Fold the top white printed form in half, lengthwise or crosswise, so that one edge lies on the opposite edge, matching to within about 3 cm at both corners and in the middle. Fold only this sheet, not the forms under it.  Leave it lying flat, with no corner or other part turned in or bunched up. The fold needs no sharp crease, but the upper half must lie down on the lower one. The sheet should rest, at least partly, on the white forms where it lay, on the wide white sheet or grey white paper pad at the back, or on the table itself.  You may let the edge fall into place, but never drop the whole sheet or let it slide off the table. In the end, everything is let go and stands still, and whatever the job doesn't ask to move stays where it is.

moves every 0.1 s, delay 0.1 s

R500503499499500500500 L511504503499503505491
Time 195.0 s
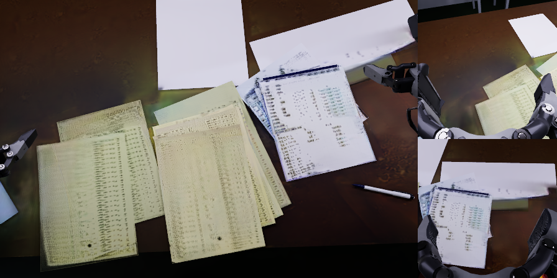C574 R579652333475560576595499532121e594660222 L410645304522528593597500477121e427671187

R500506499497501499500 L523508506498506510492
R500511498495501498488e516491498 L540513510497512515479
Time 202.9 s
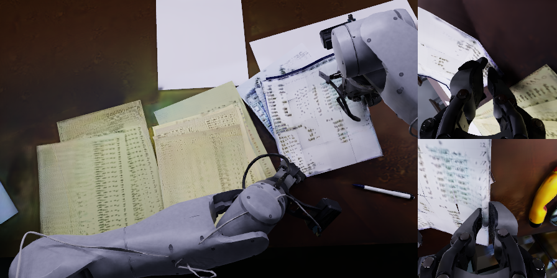C574 R572678323531595506593468520008e594603255 L541705291548574547454567442000e436651239

R469486495502499497493 L499502499
R466496493 L499502499
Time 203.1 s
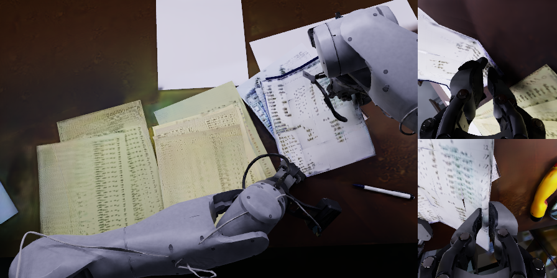C574 R565675322534594508592465520008e590599256 L541705291548574547454567442000e436651239

R464502490 L499502499
R476501494 L499502499
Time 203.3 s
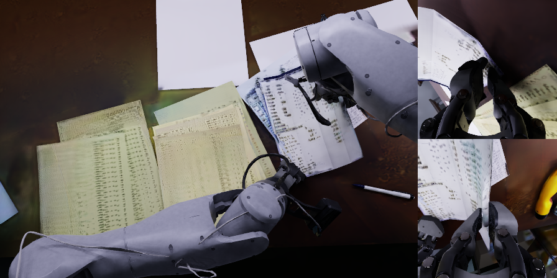C574 R558675320534594508592465520008e587598257 L541705291548574547454567442000e436651239

R478506495e483491505 L499502499
R474513494e478493506 L499502499
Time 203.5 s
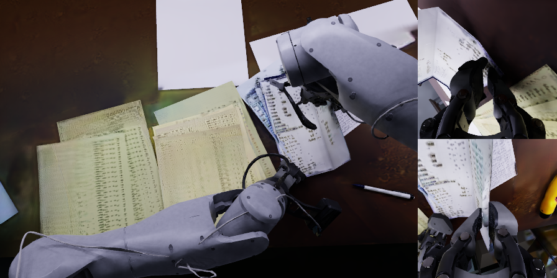C574 R553677319533594507592466521008e583597259 L541705291548574547454567442000e436651239

R470514494 L499502499
R480509496 L499502499
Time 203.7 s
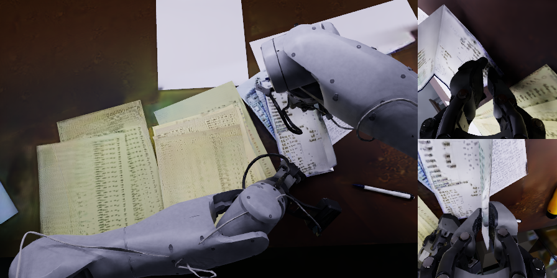C574 R548679318534594508591465520008e579597260 L541705291548574547454567442000e436651239

R482516495 L499502499
R479522496e479504504 L499502499
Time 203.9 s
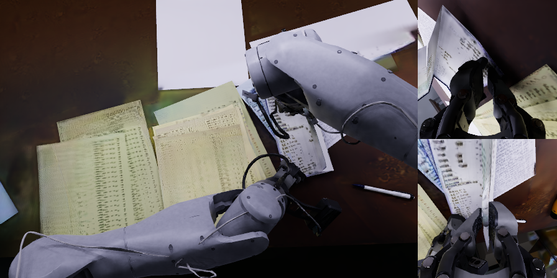C574 R544682318534594508591465520008e576598261 L541705291548574547454567442000e436651239

R476525493e476504504 L499502499
R482522496 L499502499
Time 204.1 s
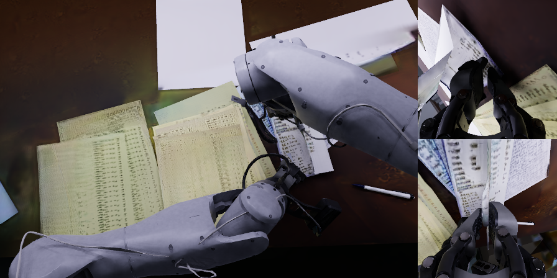C574 R539687316534594508592466521008e572599262 L541705291548574547454567442000e436651239

R483525496 L499502499
R488522496 L498493498500500500518
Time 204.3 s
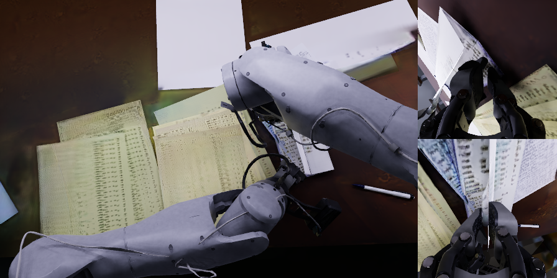C574 R536691316534594508591465521008e569601262 L541705291548574547454567442000e436651239

R493516497 L498484497500500500518
R496512499e491500500 L494482490500500500526
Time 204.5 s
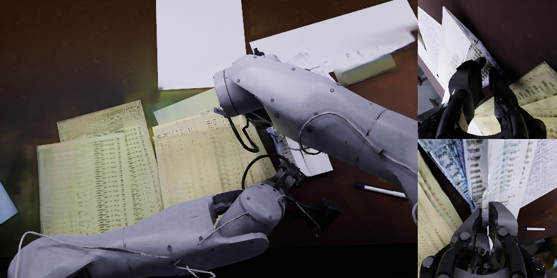C574 R534695315534594508591465521008e566603263 L540703290547575547453566442014e435651238

R497510500e491498500 L492483485500500499516
R500505502 L494487486500501499508
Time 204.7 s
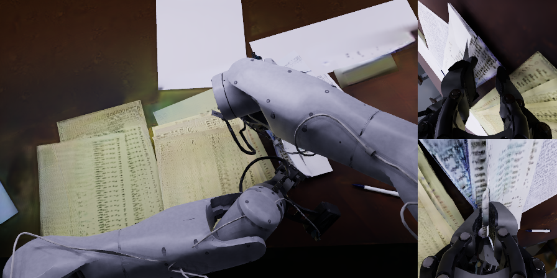C574 R533697314534594507591465521008e565603263 L538701287546575547453566442028e433651238

R499504502 L496489489501500499512e490497501
R499505501 L497490491501500499511e492497502
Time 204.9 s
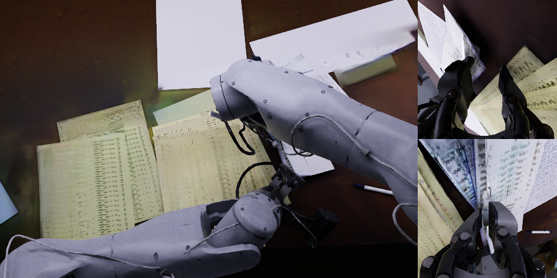C574 R533698315534594508591465521008e564604263 L537699284546575547453566441033e431651238

R500505500 L498491491501501499506
R500504500e496496500 L498493493
